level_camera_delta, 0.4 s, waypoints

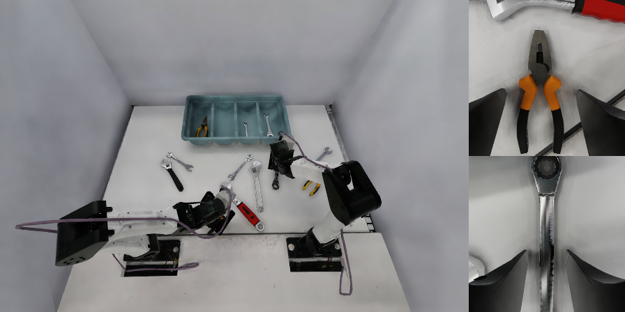R 214 834 470, 13 75 65, 98 0 -20, 45. L -61 834 229, 39 80 45, 76 0 -66, 84. Camera 852, 1 85 53, 100 -1 0

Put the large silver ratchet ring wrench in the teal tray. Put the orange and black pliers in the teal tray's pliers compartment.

R500512501498498499455 L494511496498499503459
